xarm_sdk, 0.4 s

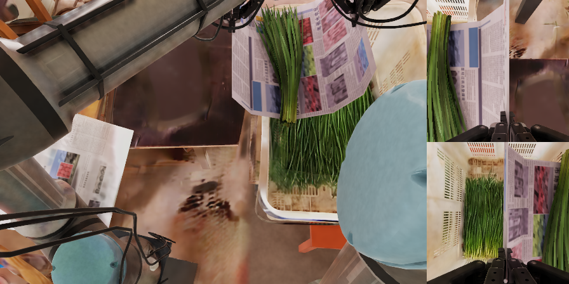R 622 -142 427, 1 -5 -100, -20 98 -5, 3. L 568 131 431, -1 6 -100, -20 98 6, 3. Camera 51 -7 962, 37 19 -91, 23 -97 -11
right.set_servo_cartesian([622.2, -142.2, 426.8, -177.0, -0.1, -168.4])
right.set_gripper_position(25)
left.set_servo_cartesian([567.7, 130.7, 430.8, 176.8, -0.1, -168.7])
left.set_gripper_position(24)

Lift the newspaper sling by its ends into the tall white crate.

right.set_servo_cartesian([617.9, -170.4, 418.3, -176.1, 0.0, -168.9])
right.set_gripper_position(0)
left.set_servo_cartesian([566.7, 94.2, 421.5, 176.1, 0.0, -169.3])
left.set_gripper_position(0)
